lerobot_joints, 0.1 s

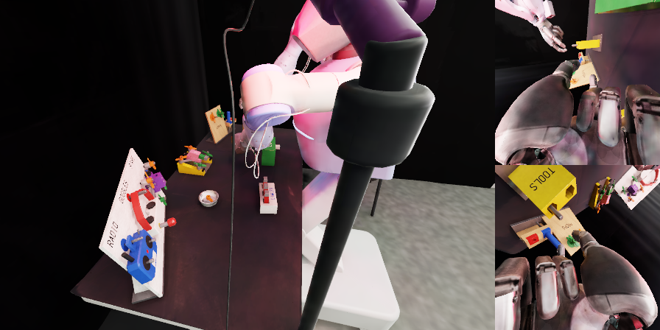R joints 152 -47 -114 104 1 -31 28, 439 -421 169, 41 52 -75, -66 74 15, 30, tips -52 -69 199, -48 -108 199, -28 -75 101, -8 -76 93, 11 -84 84. L joints 103 -22 -42 104 11 -35 9, 383 -102 139, -14 -93 -33, 71 14 -69, 34, tips -49 74 196, -47 116 195, -28 79 96, -7 80 91, 13 87 82. Camera 236 816 597, 12 -82 -55, -99 -15 0
{"right_j1.pos": 152.0, "right_j2.pos": -46.9, "right_j3.pos": -113.8, "right_j4.pos": 104.2, "right_j5.pos": 0.9, "right_j6.pos": -30.7, "right_j7.pos": 28.4, "right_grip.pos": 32, "right_thumb_x.pos": -52.1, "right_thumb_y.pos": -69.0, "right_thumb_z.pos": 199.2, "right_index_x.pos": -48.2, "right_index_y.pos": -107.7, "right_index_z.pos": 199.4, "right_middle_x.pos": -28.2, "right_middle_y.pos": -74.5, "right_middle_z.pos": 100.8, "right_ring_x.pos": -8.4, "right_ring_y.pos": -76.0, "right_ring_z.pos": 92.9, "right_little_x.pos": 11.3, "right_little_y.pos": -83.9, "right_little_z.pos": 83.7, "left_j1.pos": 102.8, "left_j2.pos": -22.1, "left_j3.pos": -42.1, "left_j4.pos": 104.0, "left_j5.pos": 11.2, "left_j6.pos": -34.5, "left_j7.pos": 8.7, "left_grip.pos": 34, "left_thumb_x.pos": -49.2, "left_thumb_y.pos": 73.7, "left_thumb_z.pos": 195.7, "left_index_x.pos": -47.4, "left_index_y.pos": 116.2, "left_index_z.pos": 194.9, "left_middle_x.pos": -27.7, "left_middle_y.pos": 78.8, "left_middle_z.pos": 96.3, "left_ring_x.pos": -6.8, "left_ring_y.pos": 80.2, "left_ring_z.pos": 90.7, "left_little_x.pos": 12.5, "left_little_y.pos": 86.6, "left_little_z.pos": 82.2}

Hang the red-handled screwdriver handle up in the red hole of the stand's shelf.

{"right_j1.pos": 153.0, "right_j2.pos": -53.2, "right_j3.pos": -113.5, "right_j4.pos": 104.2, "right_j5.pos": -2.9, "right_j6.pos": -33.4, "right_j7.pos": 30.9, "right_grip.pos": 31, "right_thumb_x.pos": -52.5, "right_thumb_y.pos": -68.2, "right_thumb_z.pos": 199.4, "right_index_x.pos": -48.1, "right_index_y.pos": -107.5, "right_index_z.pos": 199.4, "right_middle_x.pos": -28.1, "right_middle_y.pos": -74.5, "right_middle_z.pos": 100.9, "right_ring_x.pos": -8.4, "right_ring_y.pos": -76.1, "right_ring_z.pos": 92.8, "right_little_x.pos": 11.3, "right_little_y.pos": -83.9, "right_little_z.pos": 83.7, "left_j1.pos": 103.0, "left_j2.pos": -22.8, "left_j3.pos": -42.5, "left_j4.pos": 105.1, "left_j5.pos": 11.0, "left_j6.pos": -35.0, "left_j7.pos": 9.1, "left_grip.pos": 36, "left_thumb_x.pos": -49.1, "left_thumb_y.pos": 74.0, "left_thumb_z.pos": 195.7, "left_index_x.pos": -47.2, "left_index_y.pos": 115.8, "left_index_z.pos": 194.8, "left_middle_x.pos": -27.7, "left_middle_y.pos": 78.8, "left_middle_z.pos": 96.3, "left_ring_x.pos": -6.8, "left_ring_y.pos": 80.2, "left_ring_z.pos": 90.7, "left_little_x.pos": 12.5, "left_little_y.pos": 86.6, "left_little_z.pos": 82.2}
